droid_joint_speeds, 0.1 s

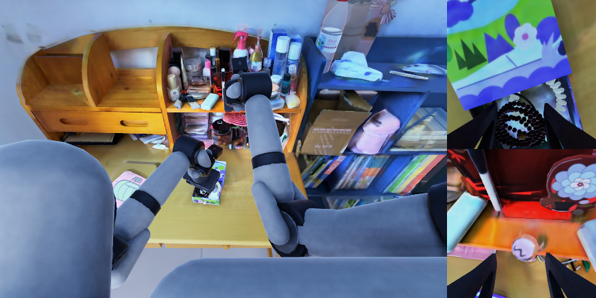R joints -5 -31 -15 -99 -24 68 3, 665 17 258, 76 10 -64, 13 -99 0, 47. L joints -10 21 -25 -101 20 78 -3, 501 116 35, 24 -14 -96, -48 -88 1, 45. Torso joints 686. Base. Camera 63 62 655, 70 0 -71, 0 -100 0

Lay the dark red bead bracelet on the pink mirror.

[0.00, 0.00, 0.00, 0.00, 0.00, 0.00, 0.00, 0.47, 0.00, 0.04, -0.02, -0.05, -0.03, -0.03, 0.00, 0.54, 0.000, 0.000, 0.000, 0.00]
